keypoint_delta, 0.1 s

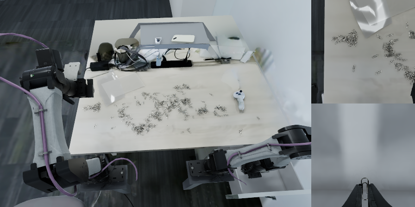R 484 983 165, -6 100 -1, 9 0 -100, 5. L -301 546 391, -2 87 49, 100 -1 5, 90. Camera 867, 0 85 52, 100 0 0

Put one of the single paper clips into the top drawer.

R508533501514500497513500508 L500500500
